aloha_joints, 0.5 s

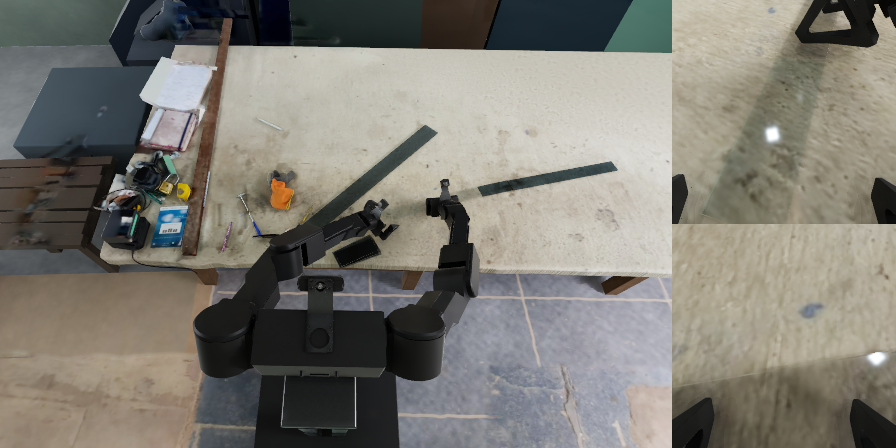R joints -44 28 17 -31 -27 24 28, 641 -412 17, 72 11 -69, 15 -99 -1, 73. L joints 54 12 -85 29 56 -9 -3, 563 -220 28, 49 -74 -45, -83 -55 0, 99. Camera -190 -35 1278, 50 1 -87, 2 -100 0
[0.943, 0.214, -1.482, 0.512, 0.983, -0.163, -0.046, 0.99, -0.774, 0.490, 0.297, -0.543, -0.465, 0.421, 0.485, 0.73]

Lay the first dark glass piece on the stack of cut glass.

[0.929, 0.259, -1.497, 0.397, 0.981, -0.212, -0.004, 0.99, -0.779, 0.487, 0.302, -0.515, -0.467, 0.436, 0.501, 0.72]
